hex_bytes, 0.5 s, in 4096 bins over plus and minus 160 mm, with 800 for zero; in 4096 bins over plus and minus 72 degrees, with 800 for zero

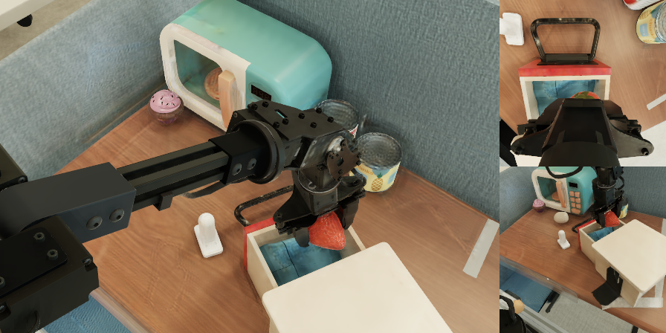R 76 491 313, 11 99 7, 91 -13 39, 38. Camera 600, 0 78 62, 100 0 0

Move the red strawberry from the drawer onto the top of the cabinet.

3948C568887896A9BBFFF
